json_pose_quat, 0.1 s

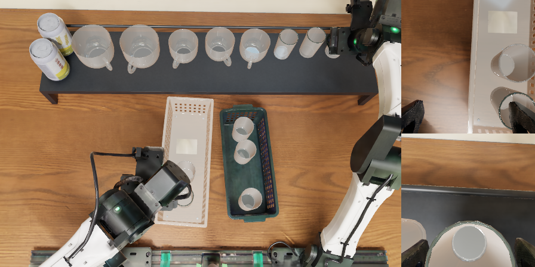R 572 -349 152, 57 5 -82, 8 -100 0, 70. L 178 140 156, 46 -1 -89, -2 -100 0, 70. Camera 45 52 928, 31 -2 -95, 0 -100 3
{"right": {"position": [0.572, -0.349, 0.152], "rotation": [0.011, -0.954, -0.041, -0.298], "gripper": 0.070}, "left": {"position": [0.178, 0.140, 0.156], "rotation": [0.005, 0.972, -0.010, 0.234], "gripper": 0.070}}

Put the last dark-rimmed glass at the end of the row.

{"right": {"position": [0.565, -0.356, 0.181], "rotation": [0.005, -0.948, -0.038, -0.316]}, "left": {"position": [0.158, 0.099, 0.139], "rotation": [0.001, 0.975, -0.014, 0.224]}}
